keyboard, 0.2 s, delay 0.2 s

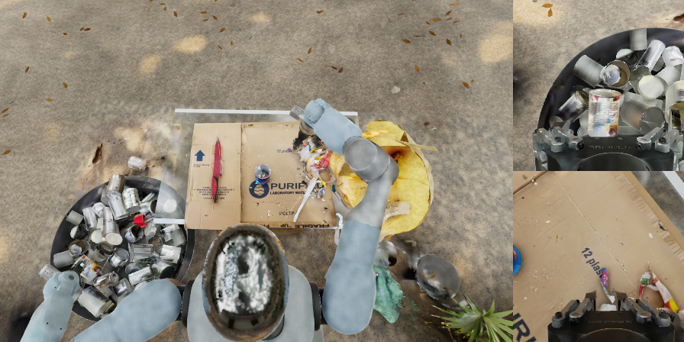R 152 1172 686, -15 98 11, 58 0 82, 26. L -772 1284 171, -41 86 29, 58 0 82, 97. Camera 1692, -2 90 44, 100 2 0

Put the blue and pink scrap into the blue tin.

R> a8 f11 w6 x1
